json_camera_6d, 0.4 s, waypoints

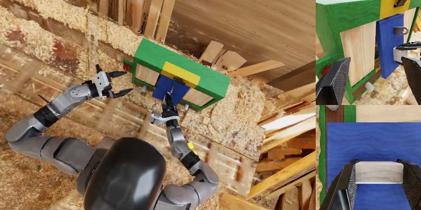R 32 -30 785, -20 -90 39, 25 -43 -87, 44. L -109 -84 666, 88 -30 36, 38 91 -16, 60. Camera 857, 16 -23 -96
{"right": {"position": [0.032, -0.030, 0.785], "rotation": [-0.948, 0.077, -0.310, 0.248, -0.434, -0.866], "gripper": 0.044}, "left": {"position": [-0.109, -0.084, 0.666], "rotation": [0.285, -0.275, -0.918, 0.375, 0.914, -0.157], "gripper": 0.060}}

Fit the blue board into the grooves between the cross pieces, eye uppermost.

{"right": {"position": [0.034, -0.031, 0.783], "rotation": [-0.947, 0.075, -0.311, 0.250, -0.434, -0.865], "gripper": 0.000}, "left": {"position": [-0.099, -0.083, 0.660], "rotation": [0.252, -0.270, -0.930, 0.355, 0.919, -0.171], "gripper": 0.059}}
